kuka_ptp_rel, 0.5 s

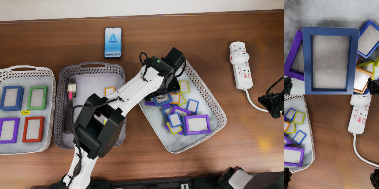R joints -48 77 80 -79 -33 -55, 241 -373 262, 53 23 -82, 25 -96 -11, 88. L joints -42 126 101 -56 -2 -57, 348 -51 71, 14 -9 -99, 26 -96 13, 83. Camera 16 28 905, 36 -1 -93, -4 -100 -1

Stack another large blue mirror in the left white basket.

L: PTP_REL {A1 -0.07, A2 3.78, A3 0.58, A4 1.30, A5 -0.40, A6 -0.25}
